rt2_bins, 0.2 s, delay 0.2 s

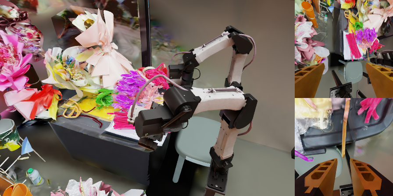R 259 -145 62, 5 -14 -99, -1 -99 14, 27. L 288 351 320, 56 -35 -75, 1 -90 43, 94. Camera 99 824 931, 27 -68 -68, -93 -36 -1

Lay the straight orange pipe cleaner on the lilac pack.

0 129 126 119 129 127 121 182 128 128 128 128 128 128 0
